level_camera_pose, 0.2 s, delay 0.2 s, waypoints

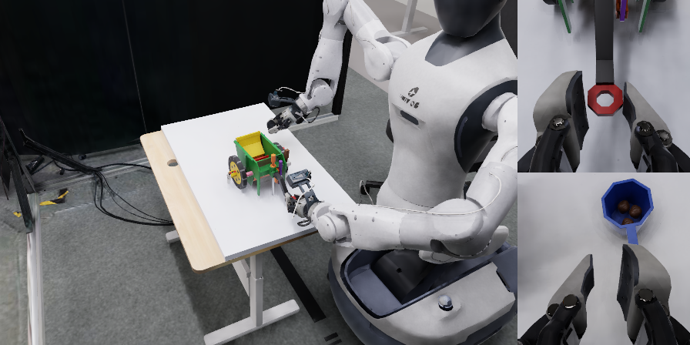R 47 892 1364, -78 61 -14, -8 12 99, 19. L 106 891 966, -45 36 82, 87 0 49, 27. Camera 971, 0 63 78, 100 0 0
R512723591422561486492512599019 L526723491455536582587500549027

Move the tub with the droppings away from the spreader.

R511725595420558485485506599020 L526723492455536582587500549000
